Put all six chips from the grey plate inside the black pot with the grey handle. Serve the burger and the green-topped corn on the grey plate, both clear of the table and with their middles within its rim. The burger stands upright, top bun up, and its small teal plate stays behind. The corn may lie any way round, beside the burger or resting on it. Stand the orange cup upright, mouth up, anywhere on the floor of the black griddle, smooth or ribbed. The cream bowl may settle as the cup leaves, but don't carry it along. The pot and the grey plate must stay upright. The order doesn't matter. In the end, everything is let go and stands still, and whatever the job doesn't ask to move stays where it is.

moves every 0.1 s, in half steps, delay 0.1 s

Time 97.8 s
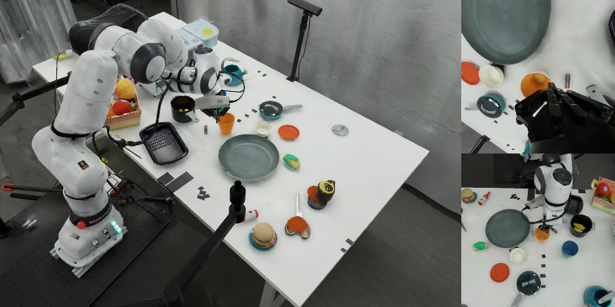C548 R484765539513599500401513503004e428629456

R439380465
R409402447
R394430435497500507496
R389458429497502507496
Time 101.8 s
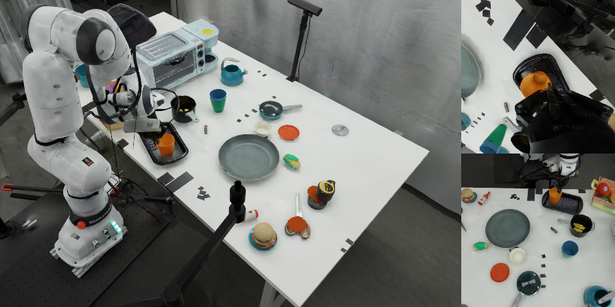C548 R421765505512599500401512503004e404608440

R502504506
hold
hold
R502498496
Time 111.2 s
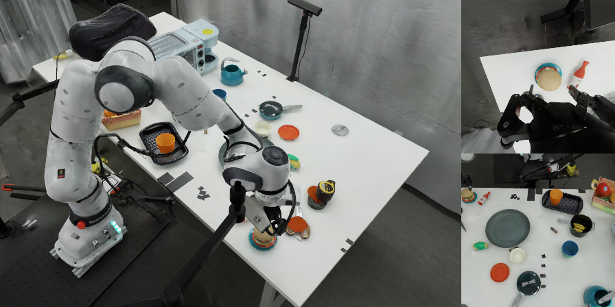C548 R526762404500600500438500578088e439618417

R496496501
R496496501
R496494501
R496494501
R496494501
R496496501
R496498501
R494500499
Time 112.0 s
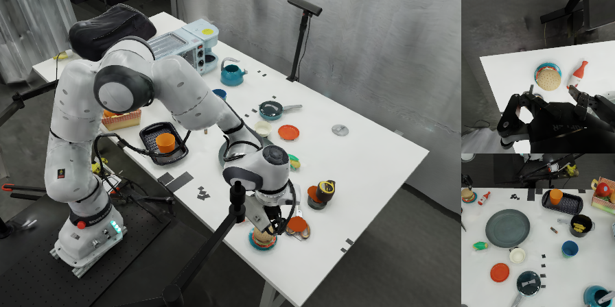C548 R525761404500600500438500578088e439618417

R494500499
R497500500
hold
hold
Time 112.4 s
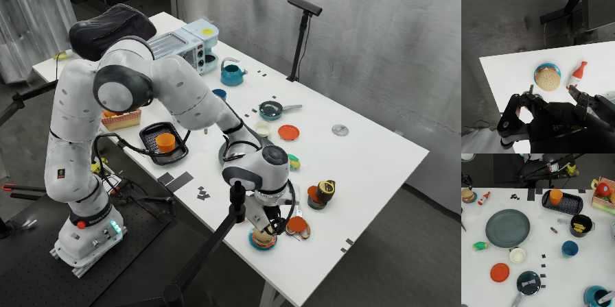C548 R525761404499600500438500578088e439618417

hold
R503530498
R508558497
R508582497
R512598496
R509578496
R508550494
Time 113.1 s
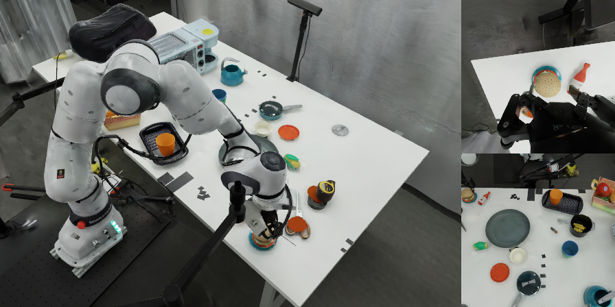C548 R522770404498600500439499579088e442621417

R514526495
R518512497
R519508499501498494460
R519508499502498496460
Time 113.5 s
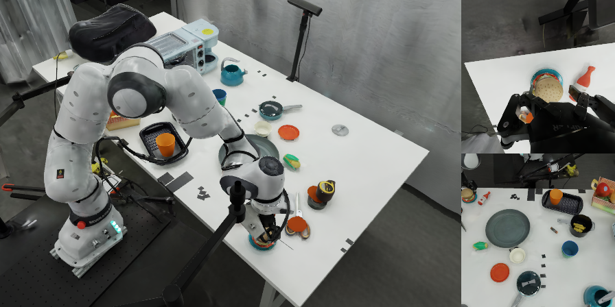C548 R522772404498600499439499579086e444623418

R516510499500498497460
R512510499500498497460
R507512500500500500460
R503512500500500500460
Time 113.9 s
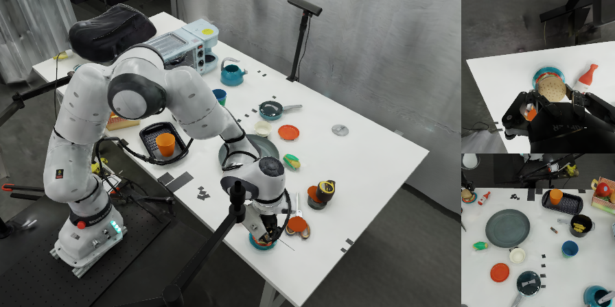C548 R524772404500600500438500578066e445623417

R502512499498500501460
R500512500
R500512500
R500512500
R499512498
R497474502
R497436507
R497406541
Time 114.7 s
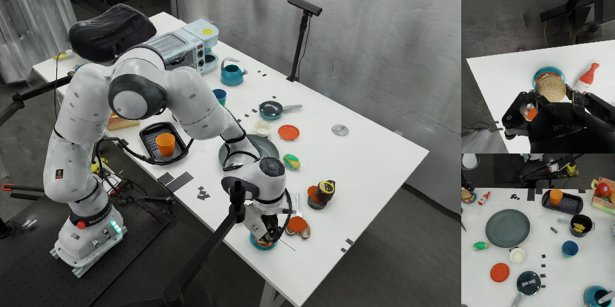C548 R525771404501600500438500578066e444622417

R494380575
R487392597
R481416606
R477444599498504504490
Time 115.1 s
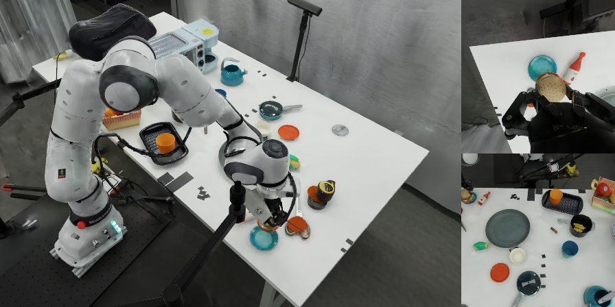C548 R528761415502600501436500577066e440619419

R474466564496506505490
R475476562496506505490
R477476565496506505490
R480476580496506505490
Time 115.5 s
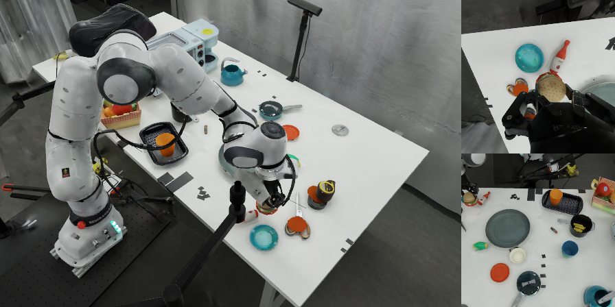C548 R527759429501600502436500577066e436617424

R484476567495506503490
R486476571495506503490
R490478573495506503490
R491480582495504503490
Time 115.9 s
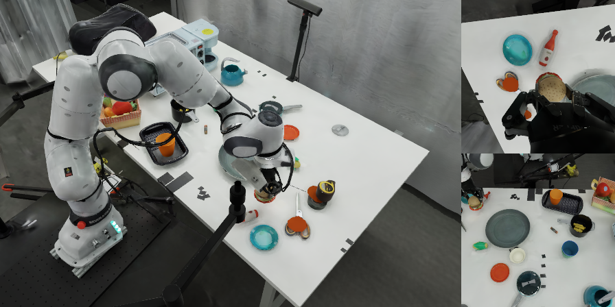C548 R526758439502600502436499577066e436618427

R491482565495504503490
R493486566493504505490
R493486571493506505490
R495486579493506505490
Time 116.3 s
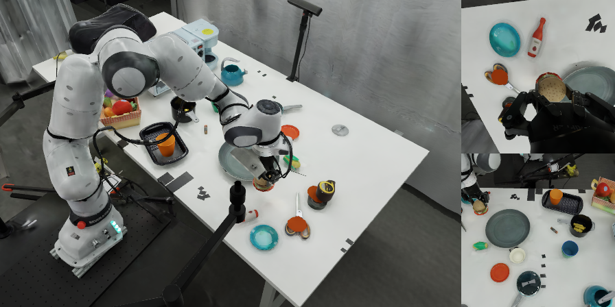C548 R525757453501600503436499577066e435619431

R496486564493506505490
R495486567493506505490
R498486570492506503490
R499486579494506502490
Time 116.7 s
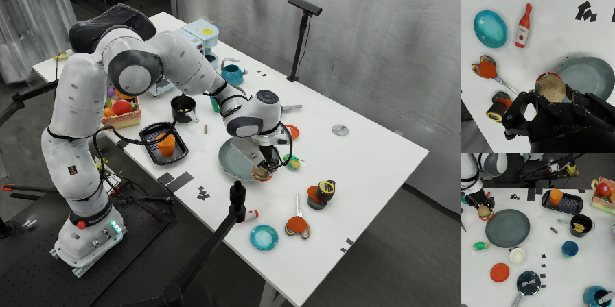C548 R525757465501600503436498577066e436620434

R498486563494504502490
R497492566492504503490
R498494567492506503490
R499498579492506503490
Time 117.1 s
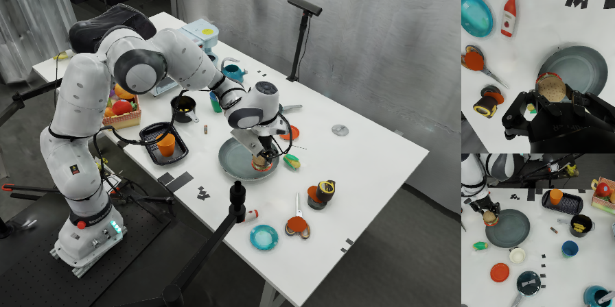C548 R525758476501600503436498577066e436623439

R499496562492506503490
R499514554491504501490
R501528540491506501490
R501534533491506501490
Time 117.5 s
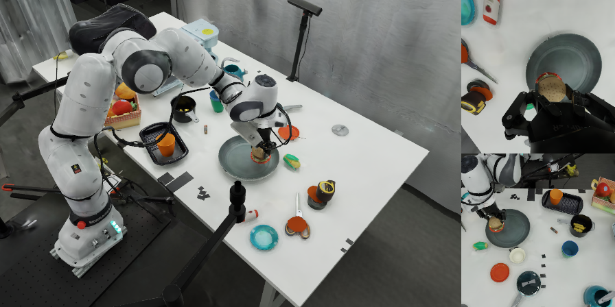C548 R525761487500600503436497577066e438627443

R502534530491506501490
R504524524493504500490
R506518515493504497490
R506512505493504497490
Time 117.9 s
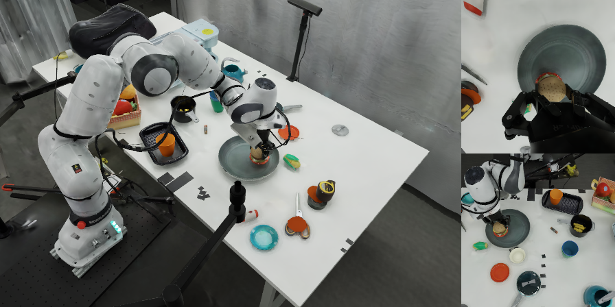C548 R524768491498600502436497577066e441632446

R506508501493506497490
R504506499493506497490
R504504499495506496490
R504506499495504496490
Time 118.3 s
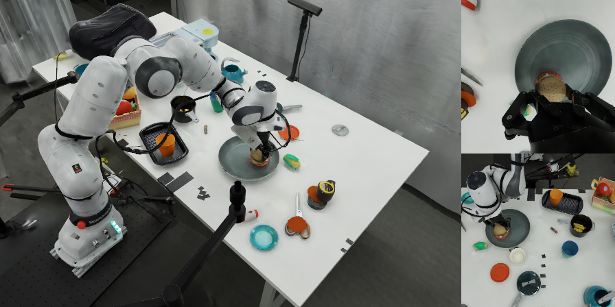C548 R525770492498600502436497577066e442634447

R502512499495504496490
R502512499495504496490
R500512497493504497490
R500512497494504499490
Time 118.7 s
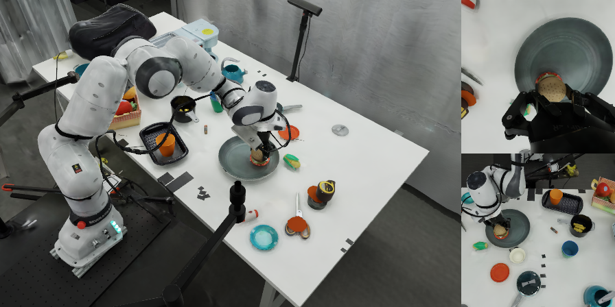C548 R525770492499600502436498577066e442634447

R500512497494504499490
R500512497494504499490
R499512496494504499490
R498512497494504499490
R497512495494504499490
R497512495494504499490
R497512495494504499490
R497512495494504499490
R497512495494504499490
R497512495494504499490
R497512495494504499490
R497512495494504499520
R497512495494504499520
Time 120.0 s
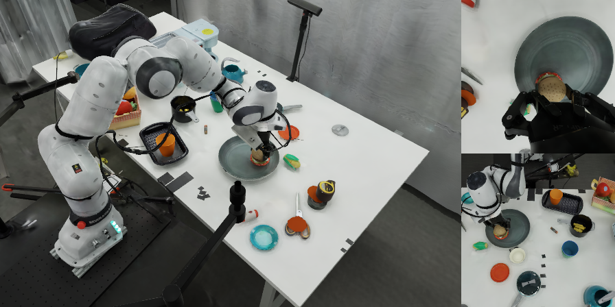C548 R525770492499600502436498577066e442635448

R497512495494504499520
R499508496494504499513
R503496498495504496500
R504486499
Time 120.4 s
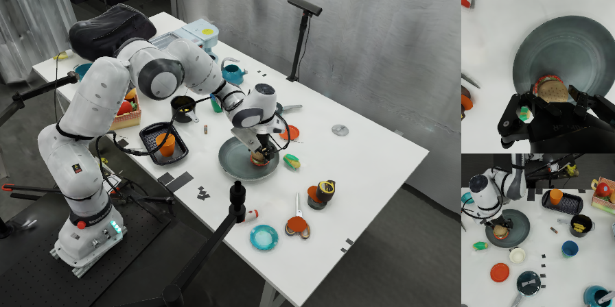C548 R525774491499600501437499578086e443636448

R503484500
R499486498
R498488494
R497490492
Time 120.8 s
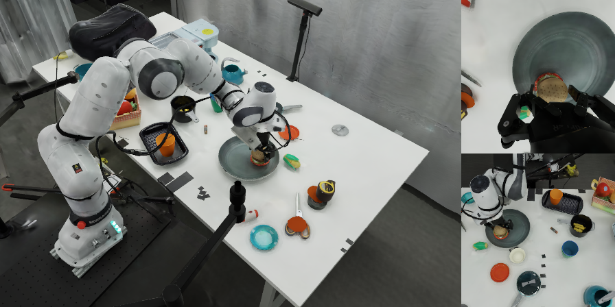C548 R526773493500600500438500578086e443636449

R494492492
R493496493
R491464494500502503500
R494432495500504503500
